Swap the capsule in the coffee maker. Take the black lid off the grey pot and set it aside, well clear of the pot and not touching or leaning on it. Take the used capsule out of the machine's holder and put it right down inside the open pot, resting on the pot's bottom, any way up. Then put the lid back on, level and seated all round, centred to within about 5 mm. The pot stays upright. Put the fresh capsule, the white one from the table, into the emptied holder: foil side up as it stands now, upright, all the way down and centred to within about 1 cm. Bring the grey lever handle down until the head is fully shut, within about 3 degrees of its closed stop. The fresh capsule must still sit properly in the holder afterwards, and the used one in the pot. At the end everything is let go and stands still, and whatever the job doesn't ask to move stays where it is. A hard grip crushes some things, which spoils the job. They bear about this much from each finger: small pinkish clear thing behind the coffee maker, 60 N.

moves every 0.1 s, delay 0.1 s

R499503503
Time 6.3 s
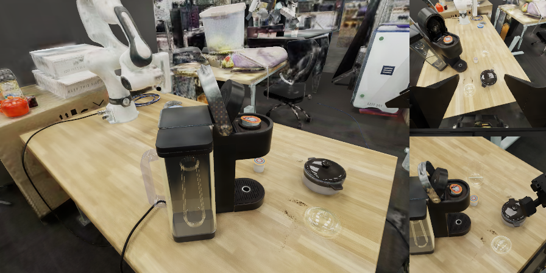C530 R596546363451564560578501563087

R496513512497501498500
R492526524495502495500
R490539533493503494500
R490550539491504493500
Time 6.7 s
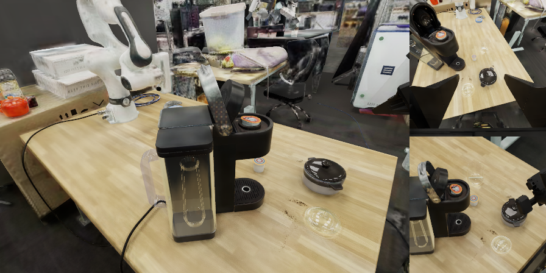C530 R594553369455569557579501561087

R492560542489505492500
R495567540489505492500
R499570536489504493500
R503567530490504493500
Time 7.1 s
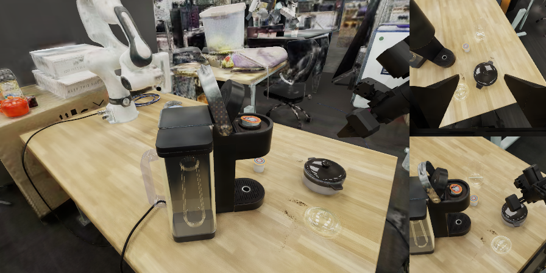C530 R592579385467581548583500556087

R505559523491503494500
R504547516493502496500
R503529509496501498500
R501511504
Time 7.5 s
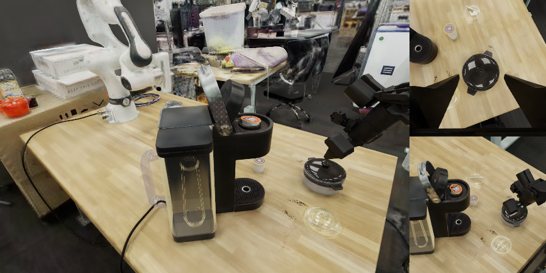C530 R594601392476589540586500552087

hold
hold
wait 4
R499503501500500500491
R498506501500500500491
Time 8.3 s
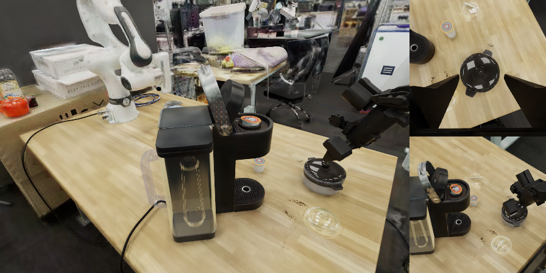C530 R594603393477589539586500552083

R498509502500500500481
R498510503500500500485
R498510502500500500491
R498507501500500500509
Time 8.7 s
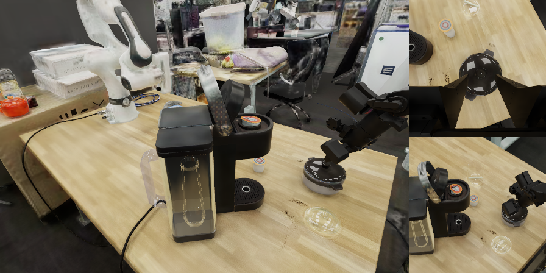C530 R593606394476589539585500552063

R498507502500500500486
R499506503500500500490
R499506503
R499505503
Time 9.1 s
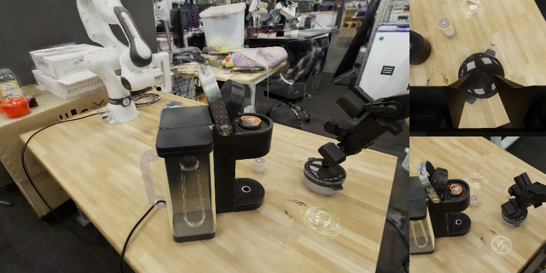C530 R592609395476589539585500552048

R498505502
R498505501
R499504501
R500505502
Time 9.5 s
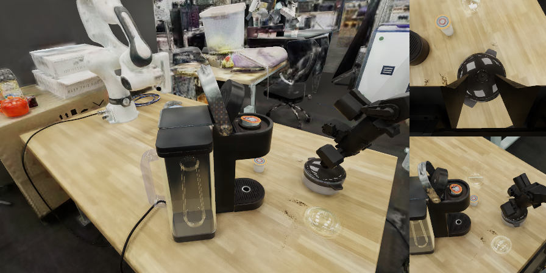C530 R592611395476589539585500552049

R499505502
R499505501
R499503502
R499503502
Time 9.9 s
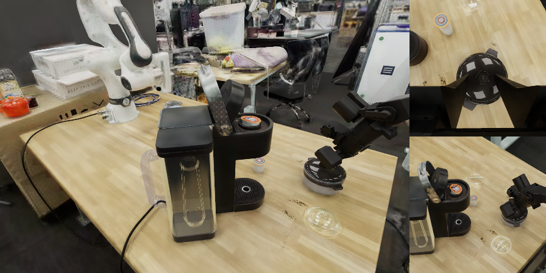C530 R591612396476589539585500552049

R499504502
R498504502
R499504503
R499503502
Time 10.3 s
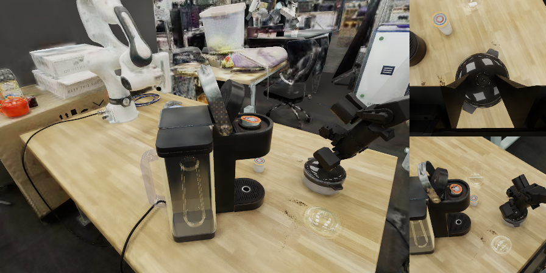C530 R591614397476589539585500552049

hold
hold
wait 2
R500500500500500499494
R500499500500500500494
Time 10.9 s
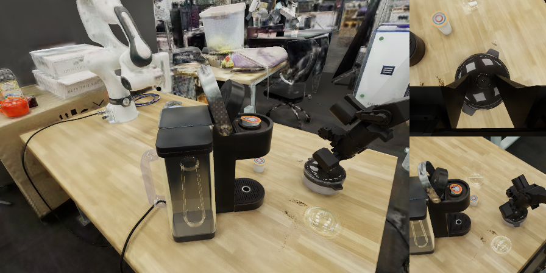C530 R591614397476589539585500552047

R500500500500500500488
R501500499500500500488
R500500500500500500488
R501500500500500500488
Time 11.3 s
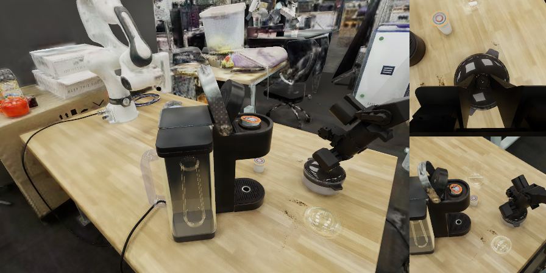C530 R591614397476589539585500552027

R500499500500500500494
R500500500500500500488
R500500500500500500488
R500500500500500500494
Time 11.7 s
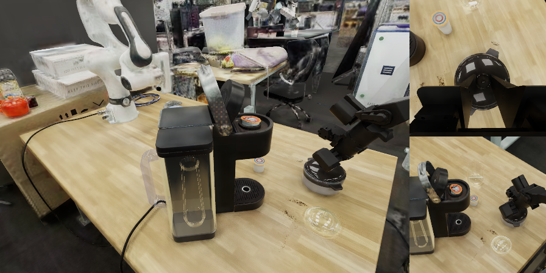C530 R591614397476589539585500552024

R500500500500500500488
R500500500500500500494
R500500500500500500494
R500500500500500500494
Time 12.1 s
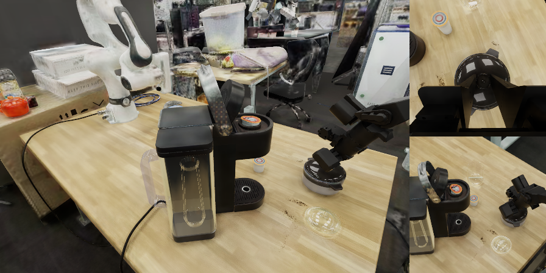C530 R591614397476589539585500552023

R500501500500500500504
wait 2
R500492500
R500484500
R500474500
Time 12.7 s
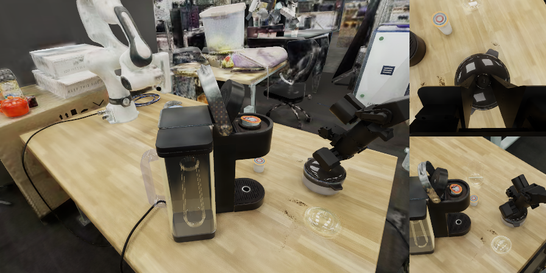C530 R591613397476589539585500552023

R500469500
R500474500
R500481500
R500491500
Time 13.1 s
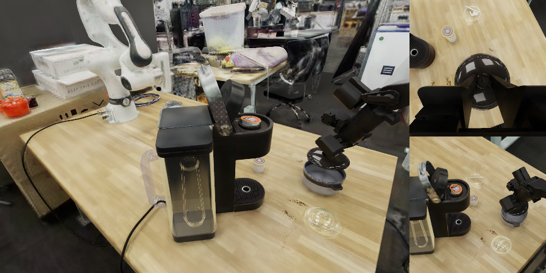C530 R591602397476589539585500552023

R500497500
hold
hold
R508504511500503500500
R532514535500510500500
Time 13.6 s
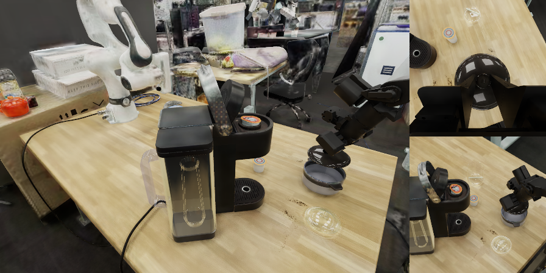C530 R591601398477589539586500552023

R562525560500518500500
R583534568500523500500
R584534559500522500500
R560525536500514500500
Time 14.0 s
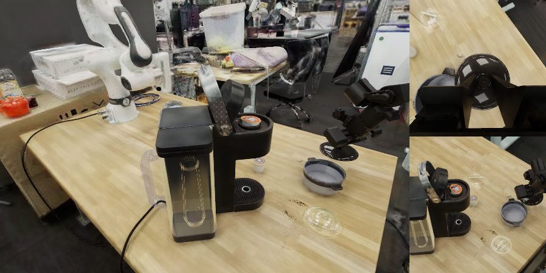C530 R615612420487589543596500529023

R526510514500506500500
R504502503
R498499501
hold
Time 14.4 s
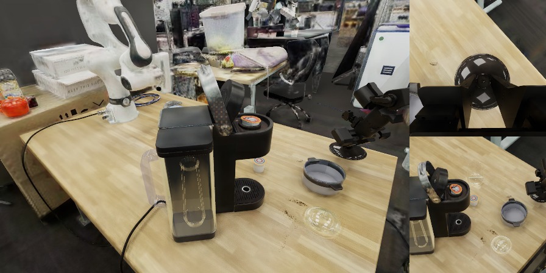C530 R626616426491589545598499521023

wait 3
R501505500
R500510500
R500512500
R500510499
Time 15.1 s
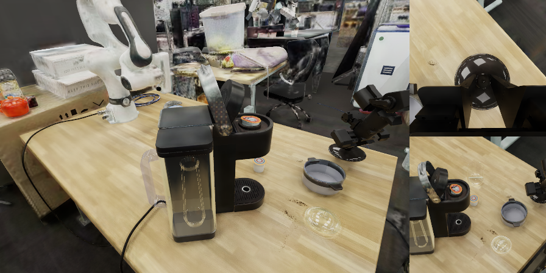C530 R626619426491589545598499521023

R500508500
R500508500
R500508499
R500508499
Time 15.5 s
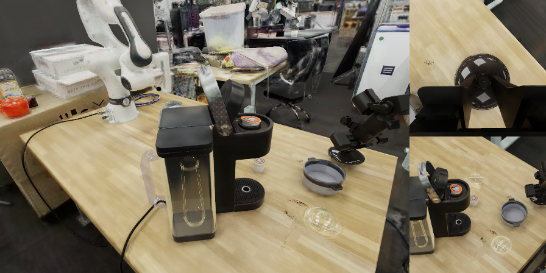C530 R626622426491589545598499521023

R500507499
R500505500
R500505500
R500505500
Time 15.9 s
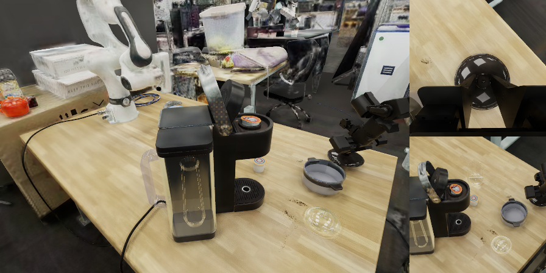C530 R626624426491589545598499521023

R500505500
R500506499
R500504499
R500504499
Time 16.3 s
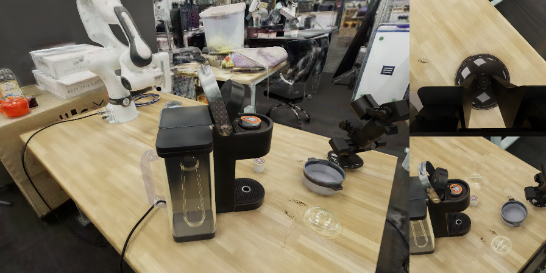C530 R626626426491589545598499521023

R500504500
R500506500
R500506499
R500506499
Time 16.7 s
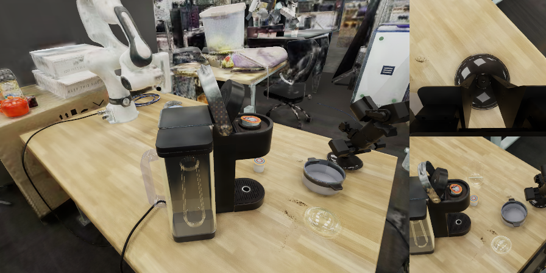C530 R626628426491589545598499521023

R500504500
hold
hold
hold
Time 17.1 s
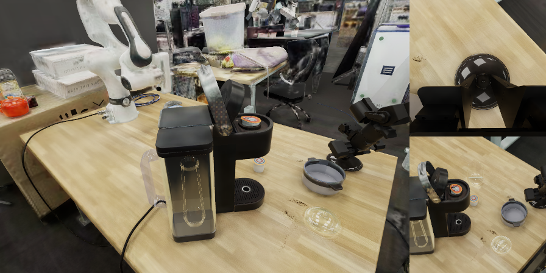C530 R626629426491589545598499521023

hold
R500501499500500500519
R500501499500500500519
R500500500500500500512
hold
